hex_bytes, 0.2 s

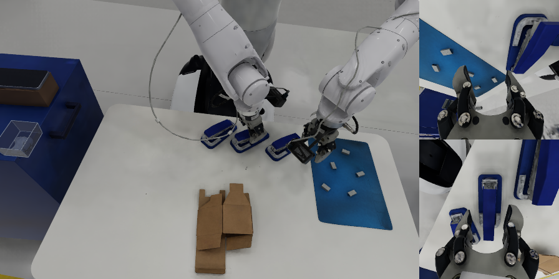R 154 682 533, 21 97 13, 51 0 -86, 67. L 326 662 450, 0 100 0, -55 0 83, 67. Camera 729, 2 81 59, 100 -3 0

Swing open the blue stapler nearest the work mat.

89A81F7066FD7E67868838008008008008008006B3
